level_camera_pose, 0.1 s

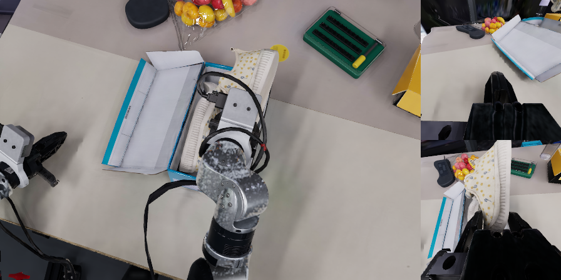R 49 721 332, 21 62 75, 95 5 -31, 43. L -279 815 341, 58 34 74, 79 -1 -61, 0. Camera 883, 0 93 38, 100 0 0
R512680333521562575595505469043 L430704335558534574579499439000

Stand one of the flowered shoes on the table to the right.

R517675333523553581592515464000
